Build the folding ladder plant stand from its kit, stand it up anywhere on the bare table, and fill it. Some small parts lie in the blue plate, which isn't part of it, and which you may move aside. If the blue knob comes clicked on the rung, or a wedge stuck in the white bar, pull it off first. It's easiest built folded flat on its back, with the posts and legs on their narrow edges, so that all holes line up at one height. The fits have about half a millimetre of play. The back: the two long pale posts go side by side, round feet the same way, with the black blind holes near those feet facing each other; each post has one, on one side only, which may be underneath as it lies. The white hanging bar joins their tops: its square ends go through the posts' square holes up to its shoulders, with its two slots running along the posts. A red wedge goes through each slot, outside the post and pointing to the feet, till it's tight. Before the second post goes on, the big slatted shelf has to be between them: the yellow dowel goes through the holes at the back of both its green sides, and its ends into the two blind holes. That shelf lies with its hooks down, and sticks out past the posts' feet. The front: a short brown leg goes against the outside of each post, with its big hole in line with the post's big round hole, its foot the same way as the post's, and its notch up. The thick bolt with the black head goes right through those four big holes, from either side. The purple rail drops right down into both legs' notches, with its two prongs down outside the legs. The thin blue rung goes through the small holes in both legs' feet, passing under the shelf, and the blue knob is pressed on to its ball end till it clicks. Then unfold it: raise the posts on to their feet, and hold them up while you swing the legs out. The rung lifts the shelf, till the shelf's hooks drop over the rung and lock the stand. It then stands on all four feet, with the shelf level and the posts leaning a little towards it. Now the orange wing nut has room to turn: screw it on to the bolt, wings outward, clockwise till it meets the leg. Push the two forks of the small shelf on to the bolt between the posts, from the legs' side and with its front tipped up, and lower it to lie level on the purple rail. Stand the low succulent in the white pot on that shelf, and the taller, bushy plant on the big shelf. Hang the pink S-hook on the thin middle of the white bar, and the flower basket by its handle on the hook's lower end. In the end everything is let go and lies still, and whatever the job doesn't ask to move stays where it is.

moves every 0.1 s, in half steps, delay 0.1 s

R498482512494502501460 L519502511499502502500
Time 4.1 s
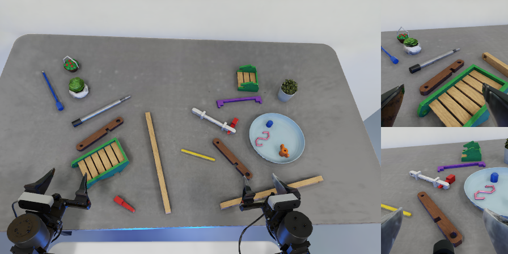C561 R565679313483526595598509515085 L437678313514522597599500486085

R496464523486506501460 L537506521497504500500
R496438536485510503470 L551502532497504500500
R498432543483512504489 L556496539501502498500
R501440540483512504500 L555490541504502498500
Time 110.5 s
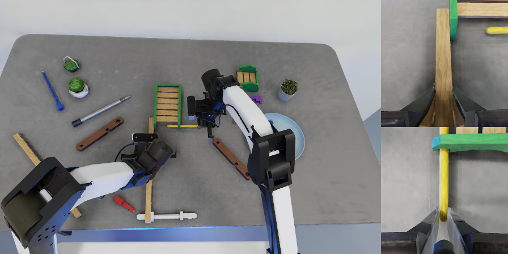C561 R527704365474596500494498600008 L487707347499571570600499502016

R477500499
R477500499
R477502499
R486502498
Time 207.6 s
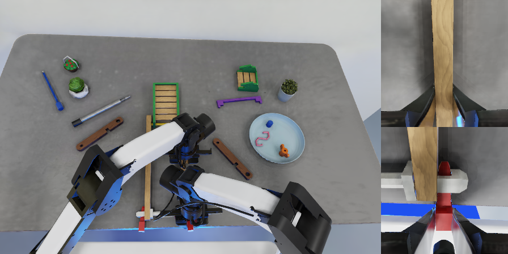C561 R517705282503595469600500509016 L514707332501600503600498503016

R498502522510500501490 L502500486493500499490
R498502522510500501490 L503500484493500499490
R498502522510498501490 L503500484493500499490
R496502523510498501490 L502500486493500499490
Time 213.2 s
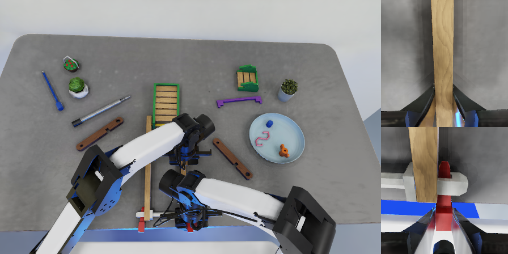C561 R517705281503596473600500510016 L514707330502600500600498503016

R494500516506494502490 L503504484494502501490
R492502522510496503490 L501504477492502501490
R488504529512498505490 L502506470487502503490
R486504538516498506490 L501508462485504503490
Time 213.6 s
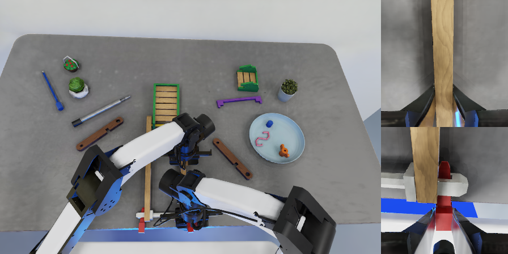C561 R517705281503596473599500511016 L514706330502600499600498503016

R484506541519500505490 L500508456483504504490
R484506544519500505490 L500510453482504503490
R484506544519500505490 L500510453482504503490
R485506542519500505490 L502508454482504503490
R487504534515500504490 L502508463486502501490
R491504526512500502490 L503506471489502501490
R492504522510500501490 L502506478492502501490
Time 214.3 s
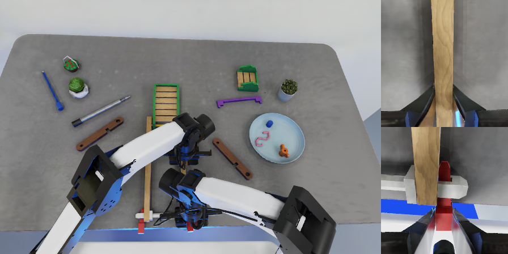C561 R517705281503596473599501512016 L514706330502600499600498502016

R493504520510498501490 L502506478492500501490
R496504517507498501490 L503504484494500501490
R498504512 L502504491497500500490
R501504506503498500490 L503504497500500500490
R500502503 L503502503
L504502501
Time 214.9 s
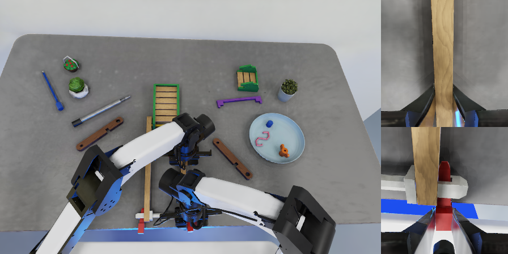C561 R517705281503596473599500512016 L514706330502600499600498502016

R499502504
R499502504
R499502504
R499502504
R499502504
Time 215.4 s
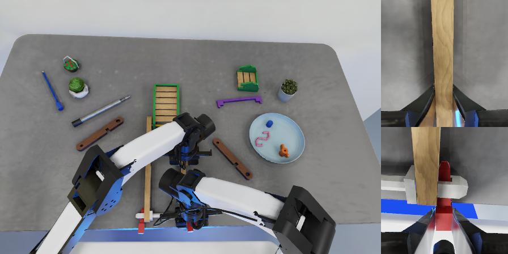C561 R517705281503596473599500512016 L514706330501600499600499503016

R499502504
R497502503
R497502503
R497502503
hold
R497502503
hold
R497500503500500500517
R497500503500500500517
R499500502500500500514
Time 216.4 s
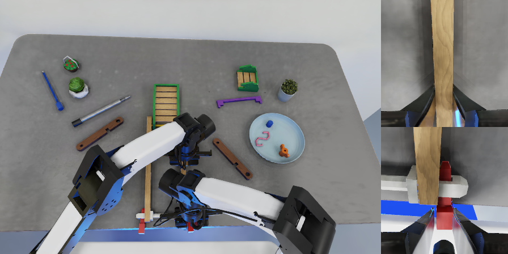C561 R516705282502597475599501512024 L514707330501600498600499503016

R511502491495500496500
R512502489494500495500
R512502489494500495500
R512502489494500495500
R512502489494500495500 L502498501501500498530
R512502489494500495500 L500498503501498498530
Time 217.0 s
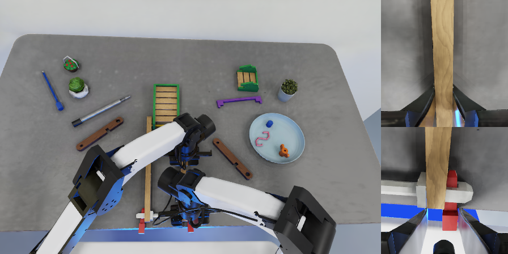C561 R516705283501597476599502512031 L514707329501600498600499503019

R509502489495500496500 L496480507504498501524
R505502491 L484464516508498506506
R502502494 L481446523510496506500
R501502496 L484434528515496504500
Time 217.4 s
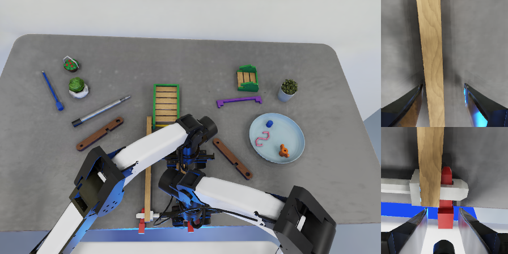C561 R517705282503597475599500512031 L516705325504600493600496501045

R501502496 L480430527515496504500
R501502496 L477430528513496506500
R501502496 L449446520513498506500
R501502496 L420464514516498506500
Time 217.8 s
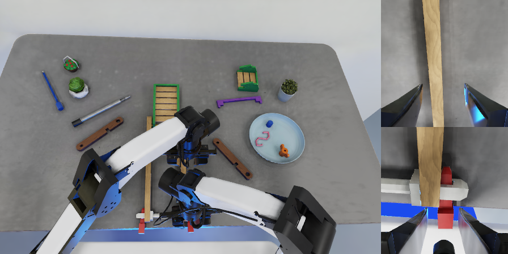C561 R517705282503597475599500512031 L516696325504600493600496501045

R501502496 L428476521517498504500
L433476527520498501500
L424478522519500503500
L433478524517498504500
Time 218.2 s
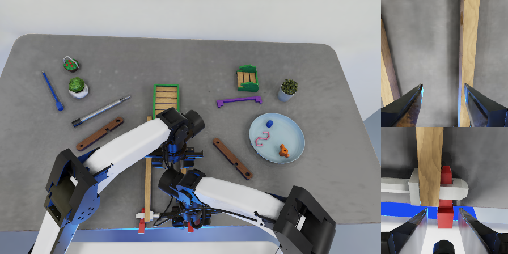C561 R517705282503597475599500512031 L504694322504600493600496501045

L446478528519498505500
L453482526519498505500
R501482506 L461482528517498504500
R499466510 L473482532517498504500
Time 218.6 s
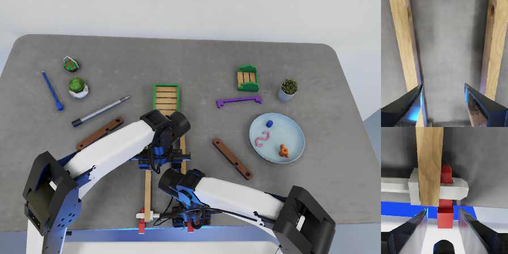C561 R517705282503597474599500512031 L497693320504600494600496501045

R507452511 L481484531516498506500
R515446510502498501500 L483482530516498506500
R543458502504492501519 L483482530516498506500
R565470494506486502519 L483482530516498506500
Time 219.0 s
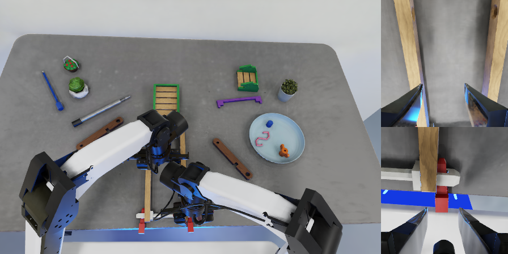C561 R519697283503597474599500513035 L496693320504600494600496501045

R567480491507486501511 L481482531516498506500
R567484498509484502500 L481482531516496506500
R571488502510482503500 L487486525512496505500
R576488503510480503500 L488488521512498505500
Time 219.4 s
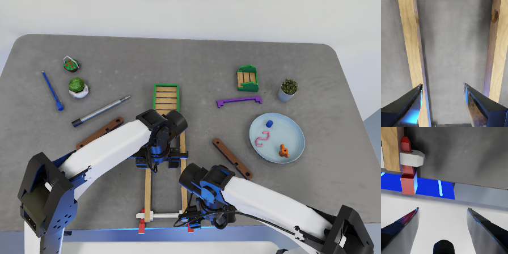C561 R531693281504597477598501521050 L495692322503600496600497501045

R574490518510478503500 L488490521512498505500
R572492532512476505500 L488490521510498506500
R569496537513474503500 L488490521509498505500
R553496549512474505500 L488490521509498505500
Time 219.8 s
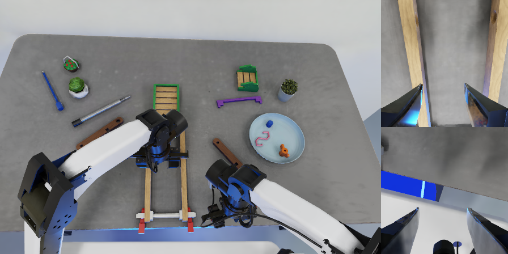C561 R545692284503598483595502532050 L496692322504600497600496500045

R539498566510474503500 L486492520510498503500
R531498575512476505500 L486490520510498503500
R519498581512478505500 L486490520509496505500
R509498583512480505500 L488490521509496505500
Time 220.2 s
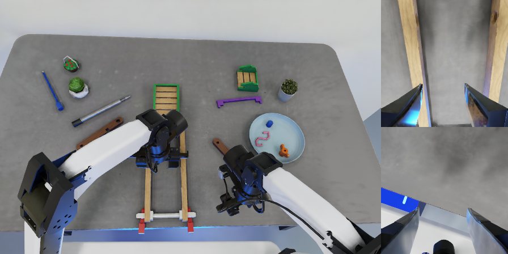C561 R553692294503599488590502544050 L495692322503600497600497500045

R503498583510482503500 L488490521510498503500
R500500584510484503500 L488492521510498503500
R496500586510484503500 L486492520509498505500
R495500584510486503500 L486490520509496505500
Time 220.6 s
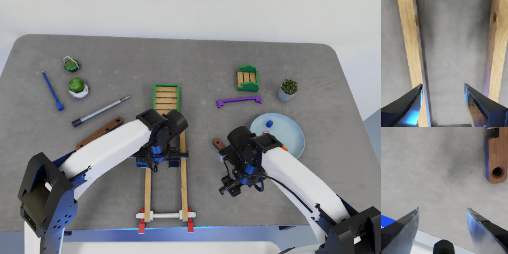C561 R553692309502600492585502553050 L496692322503600497600497500045

R492500584509486502500 L486490520509496505500
R490502583509486502500 L488490521510498503500
R491502579507488504500 L488490521510498503500
R496500551506492502500 L488490521510498503500
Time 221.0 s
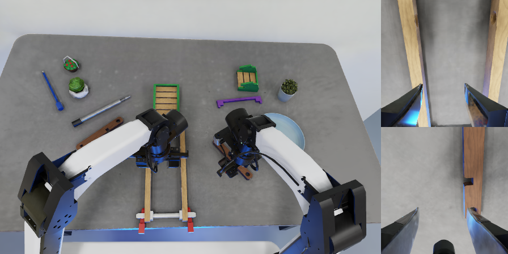C561 R552693323502600496580501560050 L496692322503600497600497500045

R494500545506494502500 L486490520509496505500
R492500543504494501500 L487490518509496505500
R493500546504494501500 L486490520509498505500
R495500540504496501500 L488490521510498503500
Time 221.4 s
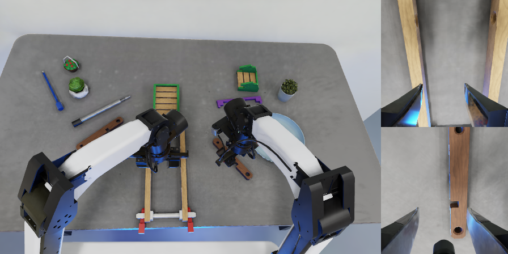C561 R551694332501600498578500563050 L496692322503600497600497500045

R497500531503496503500 L488490521510498503500
R499500520 L488490521510496503500
R499500517 L487490518509496505500
R496498517502498501500 L486490520509498505500
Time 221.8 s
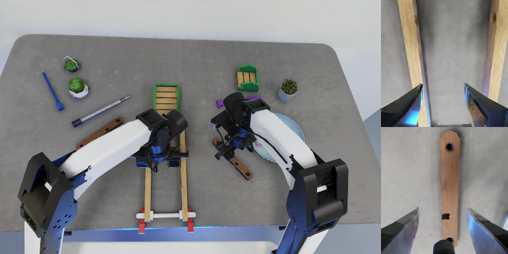C561 R551694336501600500576500564050 L496692322504600497600496500045

R496500520 L486490520509498505500
R496500520503498503500 L488490521510498503500
R496500520 L488490521510498503500
R497498516 L488490521509498505500
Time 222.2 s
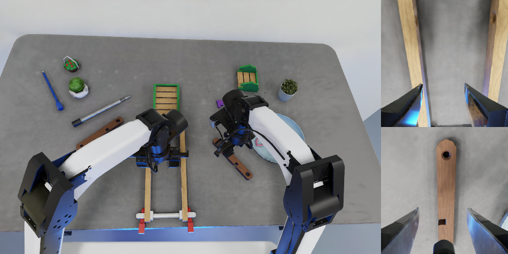C561 R550694339501600500576500565050 L496692322504600497600496500045

R497498510 L487490518509496505500
R498500506 L487490518509496505500
R498500506 L487492518509498505500
R498500506 L486492520510498503500
R498500506 L486492520509498505500
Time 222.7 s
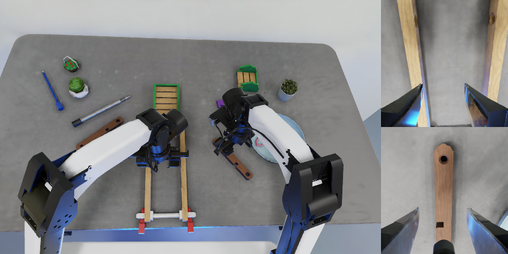C561 R550694340501600500576499565050 L496692322504600497600496500045

R498498506 L487490518509498505500
R498498506 L487490518509498505500
L488490521510498503500
L488490521510498503500
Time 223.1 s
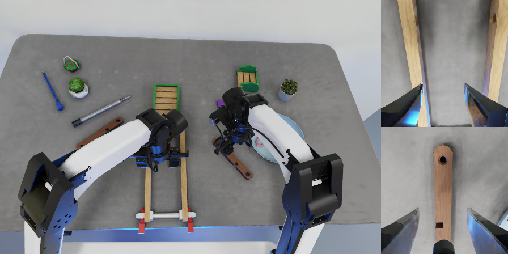C561 R550694340500600501576499565050 L496692322504600497600496500045

L488490521510496503500
L487490518509496505500
L487490518509498505500
L487490518509498505500
L488490521510498503500
L488490521510496503500
L486490520509496505500
L487490518509498505500
L486490520509498505500
L488490521510498503500
L488490521510496503500
L488490521510496503500
L487490518509498505500
L486490517509498505500
L486490520509498505500
L487490518510496503500
L487490518510496503500
L486490520509498505500
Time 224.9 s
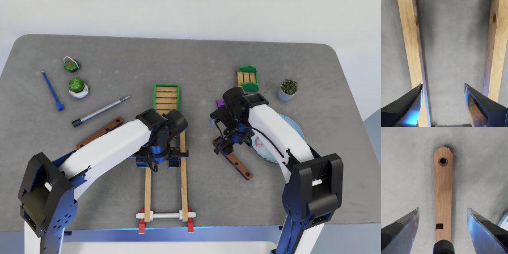C561 R550694341500600501576500565050 L495692322503600497600497500045

L488490521509498505500
L488490521509498505500
L489492519510498503500
L488492521510496503500
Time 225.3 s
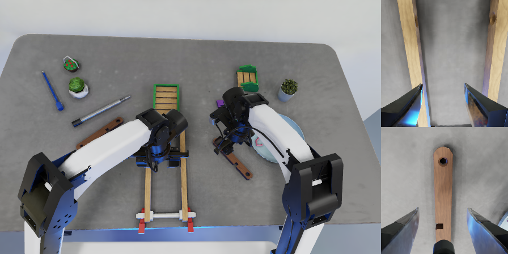C561 R550694341500600501576500565050 L496692322504600497600496500045

L487490518509496505500
L487490518509498505500
L486490520509498505500
L488490521510498503500
L488490521510498503500
R500516497501498498500 L489490519510498503500
R498532499 L487490518509496505500
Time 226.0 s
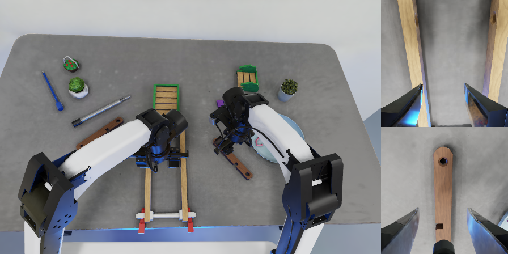C561 R550694341500600501576500565050 L496692322504600497600496500045

R500542500 L487490518509496505500
R500544503 L486490520509498505500
R502538501 L488490521510498503500
R502532501 L488490521510498503500
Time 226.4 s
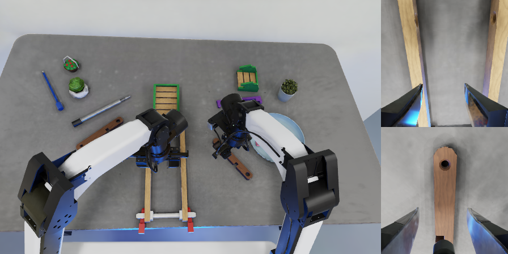C561 R550702340500600501575500566050 L496692322504600497600496500045

R502526501 L489490519510498503500
R502522501 L487490518509498505500
R502514501500500497495 L487490518509498505500
R502506501500500497495 L486490520509498505500
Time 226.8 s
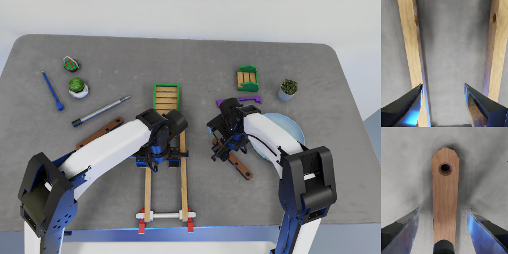C561 R550706340500600501575500566049 L496692322504600497600496500045

L488490521510498503500
L488490521510496503500
L489490519509496505500
L487490518509498505500
R501500498500498500460 L486490520509498505500
